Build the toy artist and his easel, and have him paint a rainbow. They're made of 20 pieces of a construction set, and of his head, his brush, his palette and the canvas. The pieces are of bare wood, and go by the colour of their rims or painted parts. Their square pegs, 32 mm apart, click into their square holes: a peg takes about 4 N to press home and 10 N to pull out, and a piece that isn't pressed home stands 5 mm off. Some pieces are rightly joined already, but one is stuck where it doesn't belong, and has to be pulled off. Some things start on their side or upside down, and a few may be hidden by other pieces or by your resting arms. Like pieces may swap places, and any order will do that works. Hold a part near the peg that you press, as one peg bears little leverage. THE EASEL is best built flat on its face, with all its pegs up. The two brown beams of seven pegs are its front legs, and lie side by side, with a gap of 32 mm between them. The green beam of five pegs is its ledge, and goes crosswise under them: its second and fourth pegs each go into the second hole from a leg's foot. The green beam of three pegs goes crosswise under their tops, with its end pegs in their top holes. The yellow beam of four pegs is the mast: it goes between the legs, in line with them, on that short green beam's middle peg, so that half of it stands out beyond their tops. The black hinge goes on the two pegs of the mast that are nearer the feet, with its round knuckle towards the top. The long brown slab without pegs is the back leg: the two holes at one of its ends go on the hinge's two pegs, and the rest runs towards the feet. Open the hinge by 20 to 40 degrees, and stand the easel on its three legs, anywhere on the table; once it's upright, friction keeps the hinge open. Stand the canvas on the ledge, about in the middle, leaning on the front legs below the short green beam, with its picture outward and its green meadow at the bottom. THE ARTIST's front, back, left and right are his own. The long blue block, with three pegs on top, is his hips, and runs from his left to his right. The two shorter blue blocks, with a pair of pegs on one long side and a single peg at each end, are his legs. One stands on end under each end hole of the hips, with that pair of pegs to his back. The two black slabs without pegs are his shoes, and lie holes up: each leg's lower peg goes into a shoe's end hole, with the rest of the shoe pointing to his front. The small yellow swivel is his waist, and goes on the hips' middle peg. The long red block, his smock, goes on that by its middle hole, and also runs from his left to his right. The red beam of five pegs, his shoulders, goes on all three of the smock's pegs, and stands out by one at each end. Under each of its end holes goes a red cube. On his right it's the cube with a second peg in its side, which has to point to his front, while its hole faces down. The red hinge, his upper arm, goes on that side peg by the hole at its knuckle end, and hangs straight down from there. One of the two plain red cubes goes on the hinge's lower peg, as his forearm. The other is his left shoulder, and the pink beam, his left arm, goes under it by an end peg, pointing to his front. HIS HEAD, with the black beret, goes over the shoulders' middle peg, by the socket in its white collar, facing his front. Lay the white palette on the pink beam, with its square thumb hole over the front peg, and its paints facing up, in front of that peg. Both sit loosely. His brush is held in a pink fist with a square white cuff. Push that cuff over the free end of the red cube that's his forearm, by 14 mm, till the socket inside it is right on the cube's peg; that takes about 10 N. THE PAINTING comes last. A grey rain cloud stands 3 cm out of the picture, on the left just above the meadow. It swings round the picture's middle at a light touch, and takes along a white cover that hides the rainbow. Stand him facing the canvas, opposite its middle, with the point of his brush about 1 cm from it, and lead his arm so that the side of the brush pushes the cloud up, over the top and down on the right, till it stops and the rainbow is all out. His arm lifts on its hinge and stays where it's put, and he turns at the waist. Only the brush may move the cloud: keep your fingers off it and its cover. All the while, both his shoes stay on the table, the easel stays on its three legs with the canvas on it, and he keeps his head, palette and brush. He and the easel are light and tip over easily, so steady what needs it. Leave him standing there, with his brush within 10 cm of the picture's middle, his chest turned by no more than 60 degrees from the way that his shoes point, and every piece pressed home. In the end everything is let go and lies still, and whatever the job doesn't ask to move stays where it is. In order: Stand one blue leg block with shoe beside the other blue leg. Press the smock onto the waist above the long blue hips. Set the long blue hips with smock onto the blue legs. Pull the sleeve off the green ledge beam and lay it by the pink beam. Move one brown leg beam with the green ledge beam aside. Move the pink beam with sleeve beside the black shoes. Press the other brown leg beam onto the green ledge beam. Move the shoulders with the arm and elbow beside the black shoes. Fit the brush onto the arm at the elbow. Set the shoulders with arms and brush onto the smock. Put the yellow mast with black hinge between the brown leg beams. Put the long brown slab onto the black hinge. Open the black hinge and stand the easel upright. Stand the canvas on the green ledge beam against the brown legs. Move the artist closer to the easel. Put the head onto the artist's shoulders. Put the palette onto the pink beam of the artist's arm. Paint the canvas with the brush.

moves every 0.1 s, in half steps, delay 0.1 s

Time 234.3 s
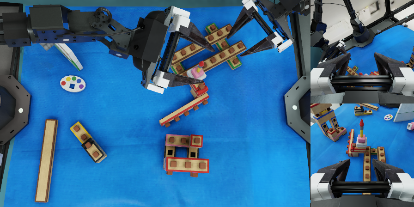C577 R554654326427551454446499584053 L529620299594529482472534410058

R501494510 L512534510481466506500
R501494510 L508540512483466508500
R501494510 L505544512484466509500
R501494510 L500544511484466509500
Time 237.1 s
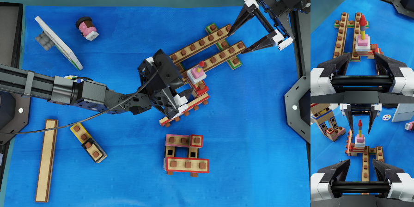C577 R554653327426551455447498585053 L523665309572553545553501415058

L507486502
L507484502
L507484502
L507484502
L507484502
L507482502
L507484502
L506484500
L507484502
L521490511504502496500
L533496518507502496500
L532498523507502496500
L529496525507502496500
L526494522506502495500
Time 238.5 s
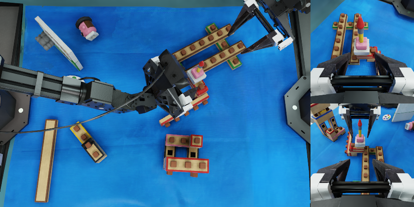C577 R554654327426551455447498585053 L527667310572552545552501415058

L525492518506502495500
L518490516506502497500
L516490515
L518486516
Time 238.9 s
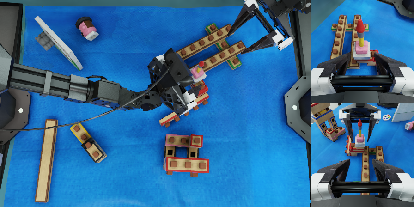C577 R554654327426551455447498585053 L529669312573551545552501415058

L519488518504500496500
L516488515
L512484510504502496500
L508486509
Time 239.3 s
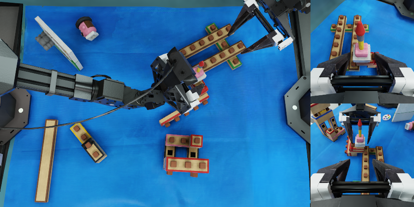C577 R554654327426551455447498585053 L531670313573551545552502415058

L507484507506502497460
L505486509504500499460
L505482509503500497460
L505482509504500496464
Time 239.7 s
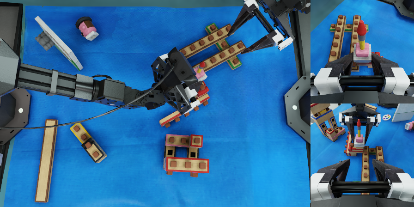C577 R554654327426551455447498585053 L531670313573552545552501415037

L507482507504502496464
L505482509506502497464
L504482507
L504484507
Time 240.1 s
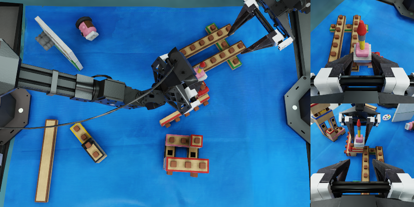C577 R554654327426551455447498585053 L532670313573551545552501414037

L504482507
L504482507
L504482507
L504482507
L504482507
L504484507
L504482507
L504484507
L504484507
L504484507
L504484507
L502486509
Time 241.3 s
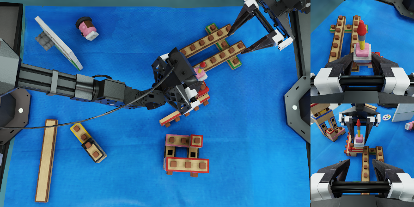C577 R554654327426551455447498585053 L532670313573551545551502414037

L504484507
R500478500 L503456503
R499454501 L503428497503500494490
R490422495506498503500 L499408496500498489490
R482400492510496505500 L496396493498494483490
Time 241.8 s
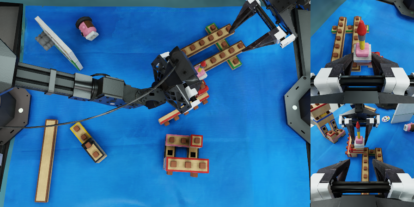C577 R554649328426551456448498585053 L531667313572552546551504414037

R462406494522498512500 L481398488491486478490
R446418495533498518500 L465400480487482477490
R439440496534502523500 L457402477484480474490
R442454496533504521500 L453406475484482474490
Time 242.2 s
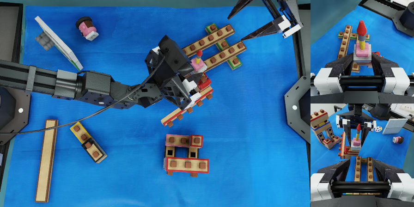C577 R547634327422551462448483584053 L527653313573547550560494420037

R459472497523502517500 L465430483489488480490
R459470494523504517500 L464430484489488480490
R454464494526504519500 L457430486488484478490
R461472493522502515500 L465438486491488481490
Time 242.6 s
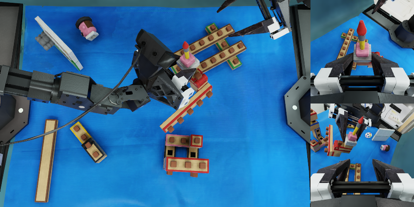C577 R540629327417547472453464581053 L521642311572543554566479428037

R461466490521504516500 L461436484489488480490
R455456490526506519500 L450432487485484478490
R448442482532508525500 L437420488483482472490
R448440480532508525500 L431420485483482472490
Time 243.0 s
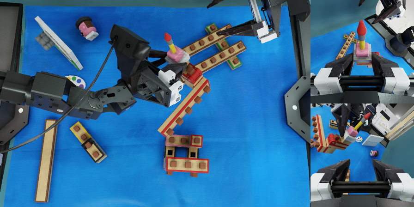C577 R532623325411542481459447575053 L513632309571539558570465438037

R448436480530510527500 L433432489483482475490
R450432478529512528500 L438442492484484477490
R450430475527514527500 L455460493489490483490
R453426475526516525500 L468472494495494488490
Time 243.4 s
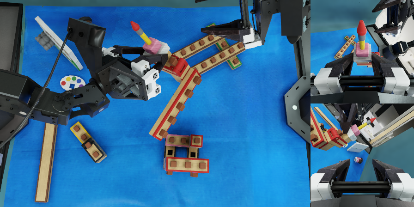C577 R524614321405530493473428564053 L502621308570535562570448451037

R453424473526520522500 L485488495
R455426468526524522500 L493494495
R470446476516516515500 L497496494
R473456471514518509494 L497494494
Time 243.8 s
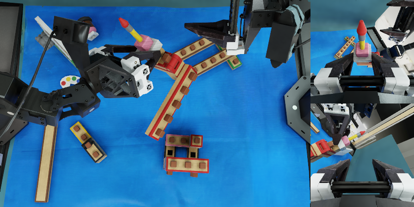C577 R515603316402518508489416553053 L499619308569534563569445454037

R469454469517526506494 L499496496
R469460452518528502500 L497496494
R479480454513518496500 L497496494
R484492453506520489500 L499498496
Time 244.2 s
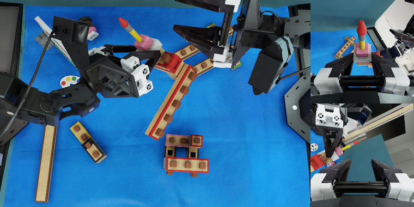C577 R511597309403513522498410544048 L499619308569534563570445454037

R488508443506522480500 L500496494
R490518425511520474500 L500498494
R495514445508512482500 L500498494
R499518449509510481500 L500498494
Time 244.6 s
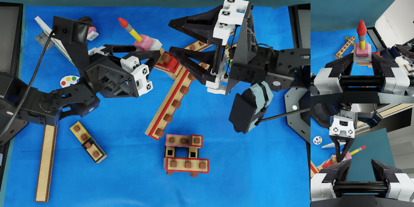C577 R509599299409523534492409540048 L499619308569534563570445454037

R502522449511510476500 L500496494
R501518450509506481500 L500498494
R507518442508504479500 L500496494
R509526442512506475500 L500496494
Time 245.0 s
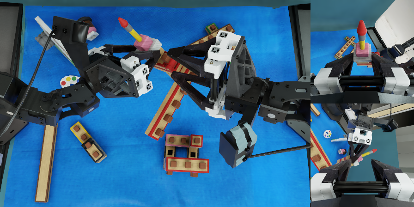C577 R510604290415534540481409536048 L499619308569534563570445454037

R509518451511504479500 L500496494
R515518443511500479500 L499496496
R522520444512500475500 L500496494
R518516451512500481500 L499496496
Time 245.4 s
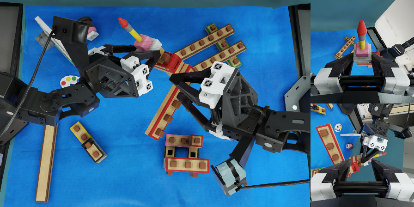C577 R512610282422545544467411531048 L499619308569534563569445454037

R520514451511498482500 L500498494
R523510457511500482500 L499496496
R523512457511500482500 L500496494
R515504467509498489500 L499496496
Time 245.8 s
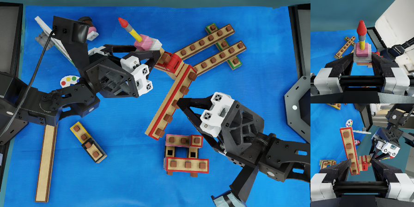C577 R516614273429553547454415526048 L499619308569534563570445454037

R508506482507498493500 L499496496
R500510489507500493500 L500496494
R498510489507500493500 L499496496
R499506490507500496500 L500498494
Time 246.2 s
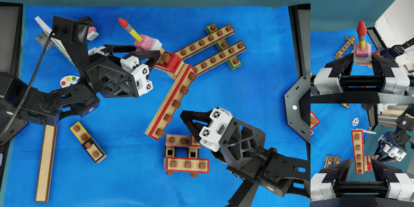C577 R518618270434557549447418523048 L499619308569534563570445454037

R498500491 L500498494
R493498498 L499496496
R490498504 L500498494
R488498508 L500496494
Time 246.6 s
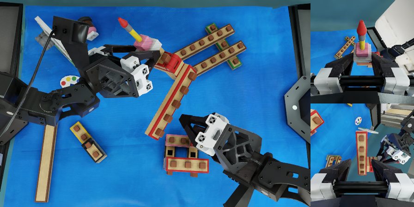C577 R518620269435558550445419522048 L499619308569534563570445454037

R488500511 L499496496
R492498512 L499496496
R495498510 L500496494
R497496508 L500498494
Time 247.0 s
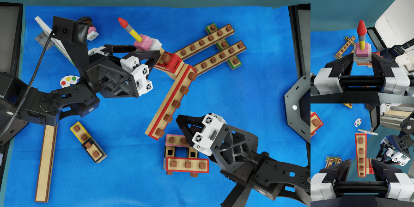C577 R517621269434558549445419522048 L499619308569534563570445454037

R497496508 L500496494
R497494508 L500496494
R497496508 L500496494
R498496507 L500498494
R500498506 L500496494
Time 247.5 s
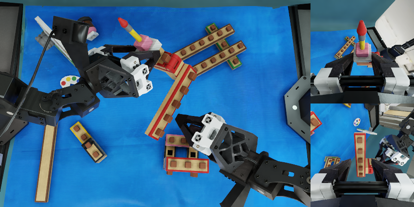C577 R516620269434557549446419521048 L499619308569534563570445454037

L500496494
R500500506 L500496494
L499496496
L500498494
R501498504 L500496494
L500496494
L499496496
L500496494
L500496494
L500496494
R494510511 L500498494
R487520518501498501500 L499496496
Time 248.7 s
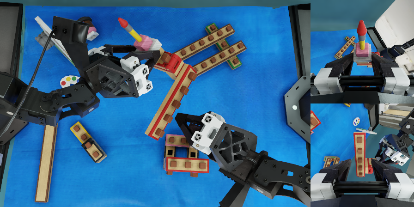C577 R516621270434556550446418521048 L499619308569534563570445454037

R481528526504498502500 L500494494
R479528527 L500496494
R484522518 L500494497
R485518514 L502496496
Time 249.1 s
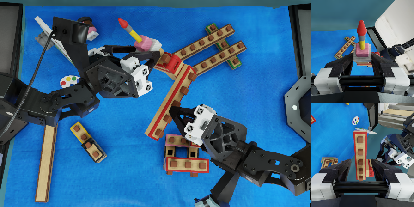C577 R513624274433555550447417519048 L499619308569534563569445454037

R486518508 L500494497
R488514508 L500494497
R488514508 L500498497
R488512505 L500494497
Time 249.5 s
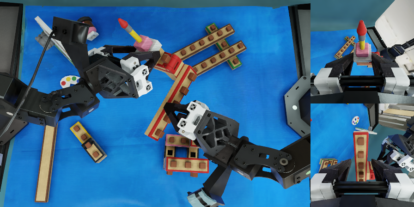C577 R511626276433554550447417519048 L499619308569534563569445454037

R487514507 L500496497
R491512505 L500496497
R490508507501498501500 L500496497
R488508505 L500496497
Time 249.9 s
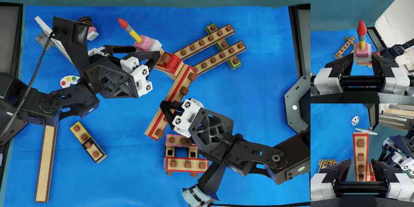C577 R509628277433554550447417519048 L499619308569534563569445454037

R489506502 L500494497
R493504501 L500494497
R496500498 L500498497
R499500499499500499460 L500496497
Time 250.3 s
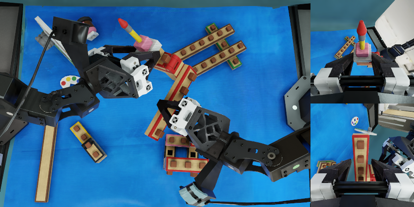C577 R508629278432554550447417518048 L499619308569534563569445454037

R497500497500500500460 L500496497
R497500497500498500467 L500496497
R496500498500500500470 L500494497
R496500498500500500470 L500496497
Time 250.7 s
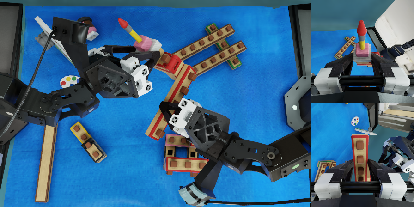C577 R508629278432554550447417518031 L499619308569534563570445454037

R497498500500500500470 L500496497
R497498497 L500496497
R497498497 L500496497
R497498497 L500496497
R497498497 L500496497
R496500498 L500496497
R496496498 L500496497
L502496496
L502496496
hold
R496498498 L502496496
L500496497
R497498497 L500496497
R497496497 L500496497
L500496497
R499498499 L503494494
L505494493
R499496499 L505494493501502499522
L505494493501502499522
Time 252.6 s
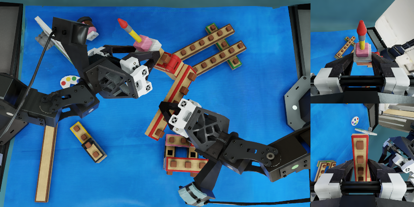C577 R508629278432554550447417518031 L499619308569534564569445454038

L505494493500502500519
L504498496
R499496499 L503496500
R499496499 L503496500
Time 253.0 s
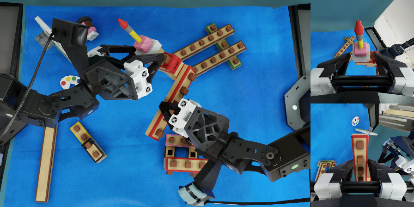C577 R508629278433554550447417518031 L499619308570534563569445453058

L503496500
L493496493
L482494487501500501500
R499496499 L467488470
R499496499 L456486461
L465504459501510507500
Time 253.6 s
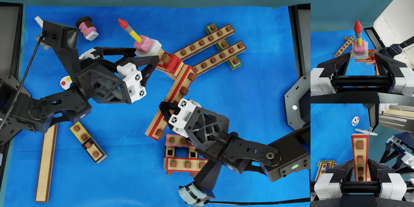C577 R508629278433554550447417518031 L496616304570533563569445453058

L479520460500518511500
R504496507499504493490 L498546472498526515500
R508490517499510487490 L509564478496530520500
R517492528497514476490 L514572479495534518500
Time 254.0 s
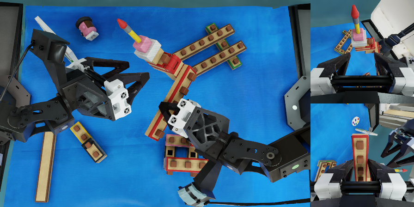C577 R508628278434556550445418518031 L493618297576537554565448445058

R524496535496516469490 L509572481495536518500
R529496528492514464490 L507570475492538515500
R532498520487510463490 L503566470492538512500
R532498508483506461490 L500564467491538511500
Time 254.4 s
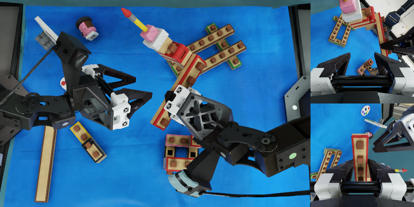C577 R512627283450568554432431525031 L496629292582546534555452432058

R534496504482502460490 L494560464491538508500
R534496496480496461490 L492554464487538504500
R534494490479494465490 L487550463487538501500
R533492483477490467490 L483542464486538497500
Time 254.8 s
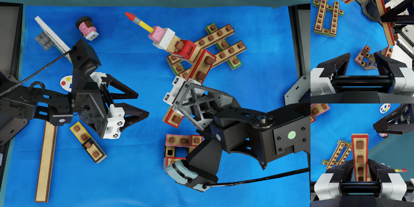C577 R517625284468582546418451529031 L496638285586549510538450422058

R531490480476486468490 L479536462485536495500
R531486477474484469490 L476526462485536489500
R529484476474482472490 L472520463483534488500
R529480473474478475490 L472512469482530484500
